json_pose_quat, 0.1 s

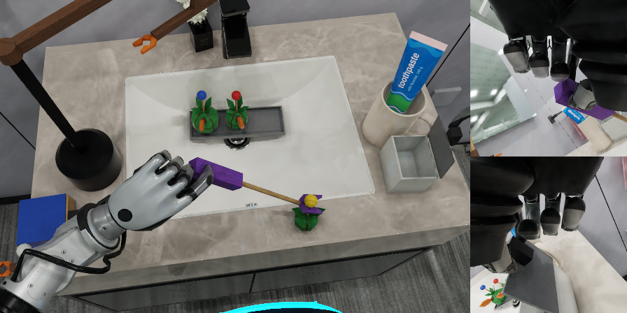R 339 -328 137, 16 68 -71, -98 21 -2, 31, tips -10 -75 149, -12 -121 146, 6 -80 107, 19 -83 99, 33 -86 91. L 292 57 188, 63 -65 -42, -10 -61 79, 21, tips -5 77 146, -8 113 144, 7 78 106, 19 80 98, 33 85 91. Camera 76 30 669, 44 -4 -90, -8 -100 0
{"right": {"position": [0.339, -0.328, 0.137], "rotation": [0.302, -0.585, 0.717, 0.230], "gripper": 0.031, "thumb": [-0.010, -0.075, 0.149], "index": [-0.012, -0.121, 0.146], "middle": [0.006, -0.080, 0.107], "ring": [0.019, -0.083, 0.099], "little": [0.033, -0.086, 0.091]}, "left": {"position": [0.292, 0.057, 0.188], "rotation": [0.430, 0.836, 0.105, 0.324], "gripper": 0.021, "thumb": [-0.005, 0.077, 0.146], "index": [-0.008, 0.113, 0.144], "middle": [0.007, 0.078, 0.106], "ring": [0.019, 0.080, 0.098], "little": [0.033, 0.085, 0.091]}}

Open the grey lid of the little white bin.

{"right": {"position": [0.338, -0.326, 0.135], "rotation": [0.301, -0.586, 0.715, 0.235], "gripper": 0.036, "index": [-0.011, -0.120, 0.146]}, "left": {"gripper": 0.003}}
